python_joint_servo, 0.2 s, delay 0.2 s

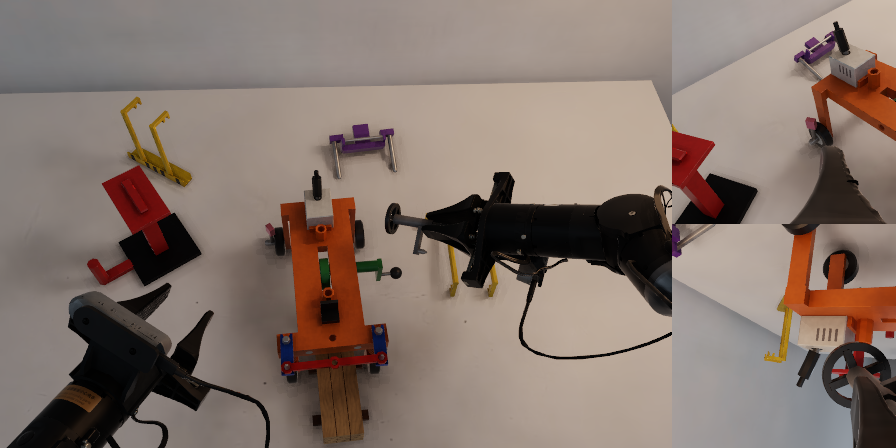R joints 4 98 -67 73 52 68, 408 -109 183, 40 75 -53, -91 39 -13, 12. L joints -23 48 -31 -30 8 47, 279 174 244, 84 -39 -38, -50 -83 -25, 44. Camera 15 26 813, 54 -2 -84, -3 -100 0
right.servo_j([0.069, 1.704, -1.170, 1.278, 0.916, 1.186])
right.gripper.move(0.012)
left.servo_j([-0.410, 0.846, -0.545, -0.518, 0.143, 0.827])
left.gripper.move(0.044)

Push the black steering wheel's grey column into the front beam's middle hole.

right.servo_j([0.183, 1.609, -1.069, 1.357, 0.964, 1.381])
right.gripper.move(0.000)
left.servo_j([-0.470, 0.833, -0.449, -0.439, -0.096, 0.918])
left.gripper.move(0.045)
